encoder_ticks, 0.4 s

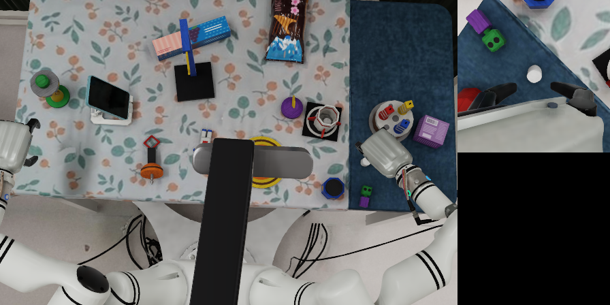R joints 35 -61 -18 -78 -102 62 5, 348 -363 59, 0 0 -100, 73 69 0, 41, tips -3 71 130, -2 133 137, -12 91 82, -30 90 78, -49 95 76. L joints -37 -45 39 -108 74 89 1, 324 443 185, 23 -29 -93, 96 -6 26, 63, tips 16 56 135, 17 137 142, 22 87 83, 39 88 76, 57 95 71. Camera 70 -19 1449, 20 1 -98, 5 -100 0
2451,1352,1846,1159,891,2757,2110,41,-3,71,130,-2,133,137,-12,91,82,-30,90,78,-49,95,76,1626,1534,2490,823,2890,3066,2065,63,16,56,135,17,137,142,22,87,83,39,88,76,57,95,71

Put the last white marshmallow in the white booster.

2429,1305,1855,1201,902,2760,2095,38,-3,71,130,-2,134,137,-12,91,82,-30,90,78,-49,95,76,1626,1534,2490,823,2890,3066,2065,68,16,56,135,17,136,142,22,87,83,39,88,76,57,95,71
